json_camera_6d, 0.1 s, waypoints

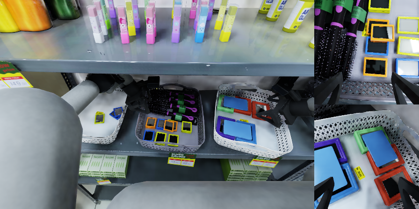R 400 10 574, -37 1 93, 69 -67 29, 86. L -37 4 631, 54 60 59, -7 73 -68, 65. Base. Camera 547, 0 -70 -72
{"right": {"position": [0.400, 0.010, 0.574], "rotation": [-0.623, -0.743, -0.243, 0.686, -0.669, 0.286], "gripper": 0.086}, "left": {"position": [-0.037, 0.004, 0.631], "rotation": [0.841, -0.321, -0.435, -0.074, 0.729, -0.680], "gripper": 0.065}, "base": [0.000, 0.000, 0.000]}

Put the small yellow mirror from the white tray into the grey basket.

{"right": {"position": [0.400, 0.009, 0.574], "rotation": [-0.622, -0.742, -0.249, 0.683, -0.670, 0.290], "gripper": 0.087}, "left": {"position": [-0.197, -0.003, 0.652], "rotation": [0.835, -0.429, -0.345, 0.087, 0.722, -0.687], "gripper": 0.073}, "base": [0.000, 0.000, 0.001]}
